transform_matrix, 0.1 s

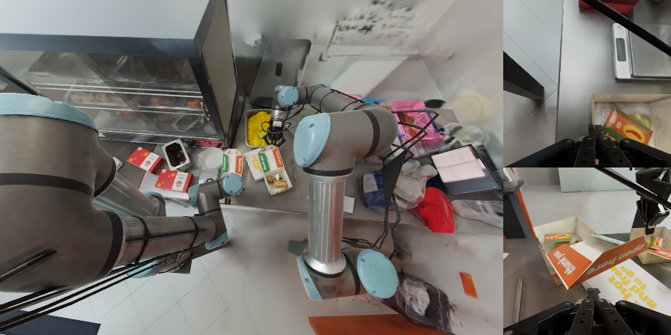R 506 -69 105, -74 11 -66, 14 99 0, 1. L 282 159 38, 13 23 -96, 99 -6 12, 3. Camera 80 -1 866, 39 5 -92, 5 -100 -3
right matrix: -0.657 0.143 -0.740 0.506 0.093 0.990 0.108 -0.069 0.748 0.002 -0.664 0.105; gripper: 0.001
left matrix: 0.029 0.991 0.128 0.282 0.971 -0.059 0.233 0.159 0.238 0.117 -0.964 0.038; gripper: 0.003

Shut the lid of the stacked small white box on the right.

right matrix: -0.658 0.144 -0.739 0.463 0.094 0.990 0.109 -0.077 0.747 0.002 -0.665 0.169; gripper: 0.000
left matrix: 0.029 0.991 0.128 0.282 0.971 -0.058 0.233 0.159 0.239 0.117 -0.964 0.038; gripper: 0.000
